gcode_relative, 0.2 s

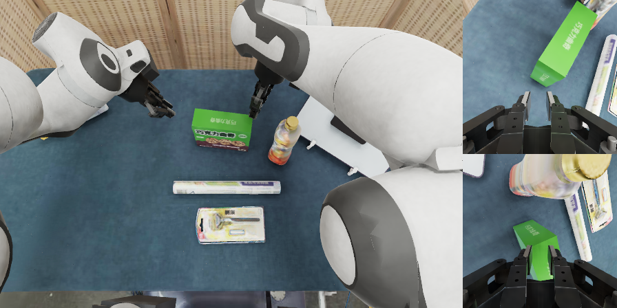R 561 -43 177, -32 20 -93, -88 30 36, 21. L 548 191 172, 7 -48 -88, -87 -45 18, 21. Camera 144 -4 855, 39 2 -92, 7 -100 1

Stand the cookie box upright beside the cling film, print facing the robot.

T1 G91 G1 X-6.1 Y43.2 Z4.6 A-3.9 B-8.4 C7.3 S62.2
T2 G91 G1 X4.8 Y54.3 Z-9.9 A1.5 B-1.2 C2.0 S62.2
